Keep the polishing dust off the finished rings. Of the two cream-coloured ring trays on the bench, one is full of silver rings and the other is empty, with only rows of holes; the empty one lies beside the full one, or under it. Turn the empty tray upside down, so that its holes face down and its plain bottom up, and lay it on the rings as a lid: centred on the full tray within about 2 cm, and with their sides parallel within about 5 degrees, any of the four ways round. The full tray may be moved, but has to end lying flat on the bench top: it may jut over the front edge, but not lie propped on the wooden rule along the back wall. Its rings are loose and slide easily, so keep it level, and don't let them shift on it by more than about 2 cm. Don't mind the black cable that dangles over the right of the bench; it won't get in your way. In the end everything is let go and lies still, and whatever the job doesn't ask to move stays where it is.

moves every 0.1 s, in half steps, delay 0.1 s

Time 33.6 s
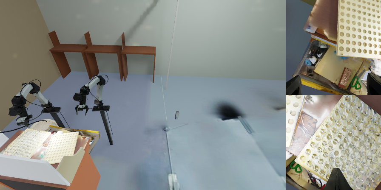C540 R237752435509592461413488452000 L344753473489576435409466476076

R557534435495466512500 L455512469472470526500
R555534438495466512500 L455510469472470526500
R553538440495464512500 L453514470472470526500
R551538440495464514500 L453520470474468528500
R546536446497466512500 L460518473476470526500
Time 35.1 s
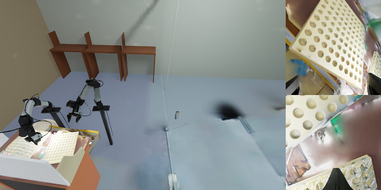C540 R261781404511593466466471410000 L316781468495549413444427462076

R525576492510446521500 L465526483469464541500
R520570496510446519500 L469520482467464543500
R512548505509458513500 L481502485473470534500
R511542513507472510500 L483496485473472534500
R511536515506484504500 L483492485474474532500
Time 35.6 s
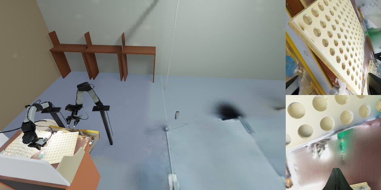C540 R264791402510595470490471405000 L311789467501539408461416464076

R513538515506490502500 L481502487476476528500
R513526511504494500500 L487502491481482519500
R513522507502494498500 L491498493483484519500
R513522509 L494496494485484517500
R511522509 L492500495485486515500
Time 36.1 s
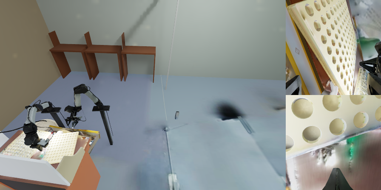C540 R264797403509596472493472404000 L308792466506531405474409468076

R513514509 L492506497487486513500
R513510507 L494508496487486513500
R513514509 L494506498489486513500
R513510509 L496502498491488509500
R513504509 L500498500492492507500
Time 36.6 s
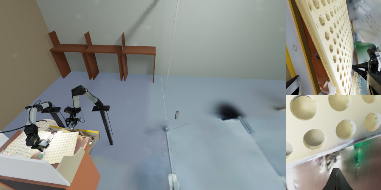C540 R265800403509595471493472404000 L306794465509527404483406472076

R511502509 L504496500494494502500
R509502511 L504498500496494500500
R509502513506498500500 L504500502496494498500
R509504513506496500500 L504500502
R507502513506498500500
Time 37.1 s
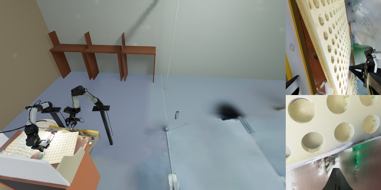C540 R265800403510595471494472404000 L306794465511526404484405473076

R507502510
R502500504
hold
hold
R500504498
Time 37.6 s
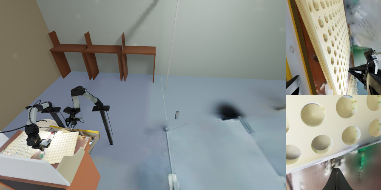C540 R266799404510596473494473404000 L306794465512524404484405474076

R498508500
R498508500
R498508500
R498504500
hold
